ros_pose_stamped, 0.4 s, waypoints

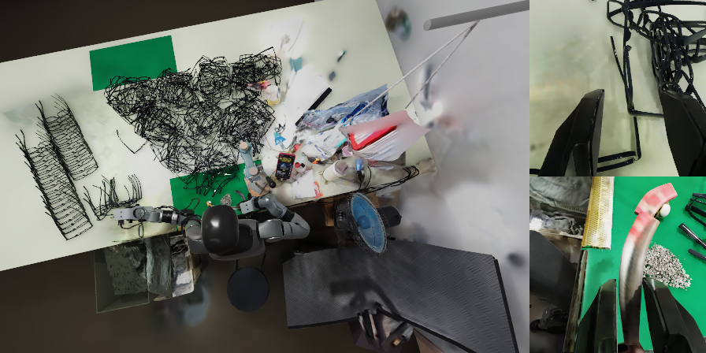R 115 -7 83, -1 86 -51, 99 9 12, 16. L 182 544 87, 13 86 -49, 99 -12 5, 35. Camera 77 -130 1133, 16 -3 -99, -18 -98 0
right_pose: {position: {x: 0.1150, y: -0.0070, z: 0.0828}, orientation: {x: -0.564, y: -0.661, z: -0.372, w: 0.328}}
right_gripper: {position: 0.0157}
left_pose: {position: {x: 0.1819, y: 0.5444, z: 0.0869}, orientation: {x: -0.638, y: -0.579, z: -0.393, w: 0.321}}
left_gripper: {position: 0.0348}

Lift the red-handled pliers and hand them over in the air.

right_pose: {position: {x: 0.1049, y: 0.0167, z: 0.0712}, orientation: {x: -0.549, y: -0.685, z: -0.316, w: 0.360}}
right_gripper: {position: 0.0000}
left_pose: {position: {x: 0.1817, y: 0.5446, z: 0.0871}, orientation: {x: -0.637, y: -0.580, z: -0.393, w: 0.322}}
left_gripper: {position: 0.0354}
